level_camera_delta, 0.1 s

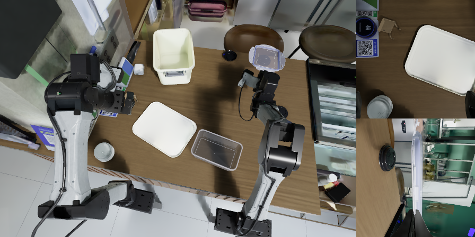R 371 731 581, 32 27 91, 8 -96 26, 1. L -219 554 339, 9 87 48, 98 1 -20, 97. Camera 873, -3 90 44, 100 4 0

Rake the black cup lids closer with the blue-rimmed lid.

R510506519500503500499 L500500500500500500501
